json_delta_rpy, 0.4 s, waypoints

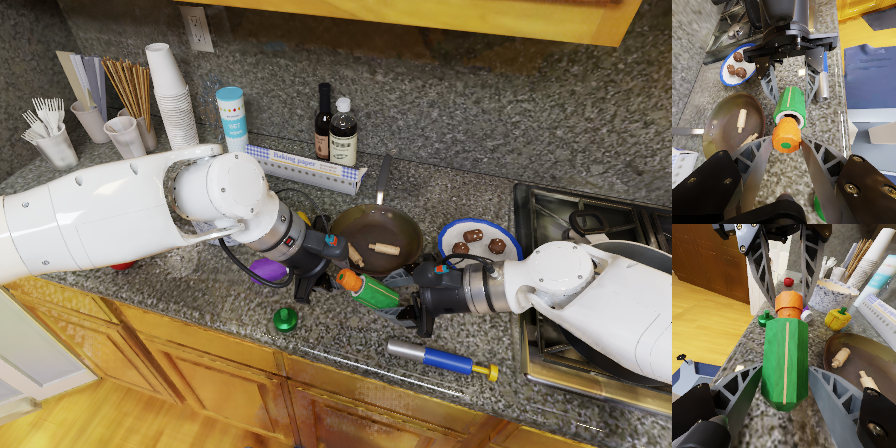R 484 -12 71, 7 85 -53, 99 1 14, 46. L 479 61 118, 25 -48 -84, -96 2 -29, 33. Camera 87 -15 668, 68 15 -72, 21 -98 0

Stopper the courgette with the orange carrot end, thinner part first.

{"right": {"position": {"x": -4.6, "y": 9.9, "z": 8.0}, "rotation": {"roll": 1.3, "pitch": -0.3, "yaw": 1.1}, "grip": 0.00}, "left": {"position": {"x": -6.7, "y": -7.0, "z": -2.5}, "rotation": {"roll": 0.1, "pitch": -1.9, "yaw": -3.0}, "grip": 0.00}}
